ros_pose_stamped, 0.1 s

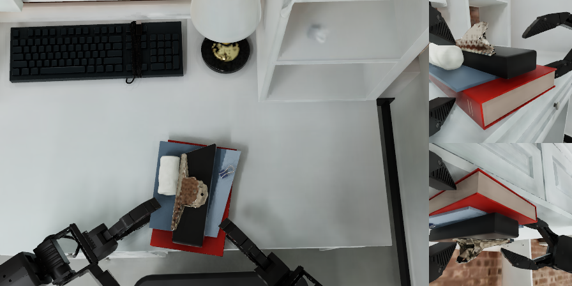R 248 -13 55, 69 66 -30, 21 22 95, 78. L 297 152 54, 55 -77 -31, -17 26 -95, 77. Camera 154 17 1198, 25 -1 -97, -2 -100 0
right_pose: {position: {x: 0.2483, y: -0.0133, z: 0.0546}, orientation: {x: 0.313, y: 0.744, z: 0.541, w: 0.236}}
right_gripper: {position: 0.0779}
left_pose: {position: {x: 0.2970, y: 0.1518, z: 0.0536}, orientation: {x: -0.242, y: 0.773, z: -0.558, w: 0.181}}
left_gripper: {position: 0.0771}

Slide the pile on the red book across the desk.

right_pose: {position: {x: 0.2396, y: -0.0234, z: 0.0593}, orientation: {x: 0.311, y: 0.742, z: 0.548, w: 0.231}}
right_gripper: {position: 0.0757}
left_pose: {position: {x: 0.2782, y: 0.1281, z: 0.0576}, orientation: {x: -0.231, y: 0.771, z: -0.570, w: 0.168}}
left_gripper: {position: 0.0756}
